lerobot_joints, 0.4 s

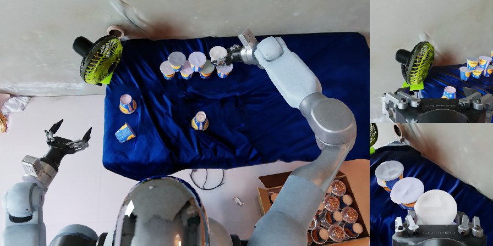R joints 35 56 -86 54 82 -22 -31, 752 -161 118, 45 50 -74, 74 -67 0, 69. L joints 96 -62 -71 -134 -40 34 23, 415 328 209, 91 -26 -31, -27 -96 2, 104. Camera -3 -31 1159, 41 0 -91, 1 -100 0
{"right_j1.pos": 35.1, "right_j2.pos": 56.0, "right_j3.pos": -85.9, "right_j4.pos": 53.9, "right_j5.pos": 81.6, "right_j6.pos": -22.3, "right_j7.pos": -31.5, "right_grip.pos": 66, "left_j1.pos": 95.9, "left_j2.pos": -62.0, "left_j3.pos": -70.6, "left_j4.pos": -133.7, "left_j5.pos": -40.4, "left_j6.pos": 34.3, "left_j7.pos": 23.1, "left_grip.pos": 100}

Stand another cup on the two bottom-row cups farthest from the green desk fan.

{"right_j1.pos": 33.5, "right_j2.pos": 56.5, "right_j3.pos": -85.9, "right_j4.pos": 53.8, "right_j5.pos": 81.8, "right_j6.pos": -21.7, "right_j7.pos": -29.9, "right_grip.pos": 37, "left_j1.pos": 95.9, "left_j2.pos": -62.0, "left_j3.pos": -70.6, "left_j4.pos": -133.7, "left_j5.pos": -40.4, "left_j6.pos": 34.3, "left_j7.pos": 23.1, "left_grip.pos": 100}
